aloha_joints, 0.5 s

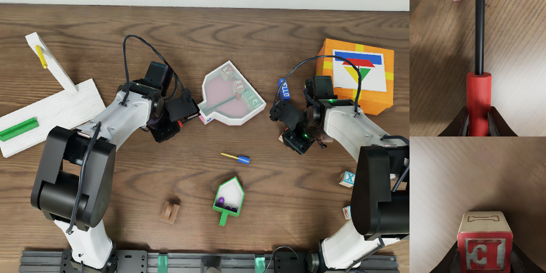R joints 2 104 58 -37 -8 -47, 326 -215 20, 10 14 -99, 76 -65 -1, 30. L joints -17 110 68 -39 10 43, 346 113 33, 10 -20 -98, -87 -48 1, 16. Camera 27 30 892, 33 -1 -95, 1 -100 2
[-0.303, 1.915, 1.189, -0.685, 0.173, 0.751, 0.17, 0.031, 1.822, 1.006, -0.639, -0.143, -0.813, 0.31]

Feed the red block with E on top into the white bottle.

[-0.302, 1.927, 1.205, -0.685, 0.173, 0.770, 0.00, 0.031, 1.822, 1.006, -0.639, -0.143, -0.812, 0.00]
